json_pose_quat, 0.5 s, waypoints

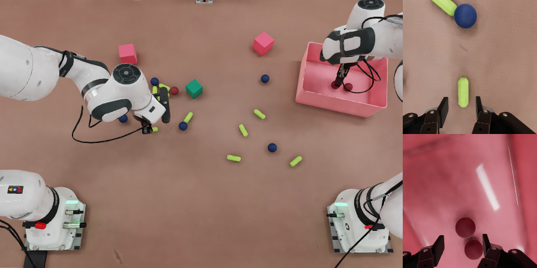R 503 -538 71, -10 -18 -98, 88 -48 0, 58. L 305 215 60, 0 0 -100, -99 -14 0, 42. Camera -107 9 1032, 36 1 -93, 1 -100 0
{"right": {"position": [0.503, -0.538, 0.071], "rotation": [0.051, 0.856, 0.507, -0.089], "gripper": 0.058}, "left": {"position": [0.305, 0.215, 0.060], "rotation": [0.002, -0.756, 0.655, -0.001], "gripper": 0.042}}

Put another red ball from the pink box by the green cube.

{"right": {"position": [0.502, -0.539, 0.042], "rotation": [0.051, 0.859, 0.502, -0.087]}, "left": {"position": [0.305, 0.214, 0.060], "rotation": [0.000, -0.755, 0.656, -0.001]}}
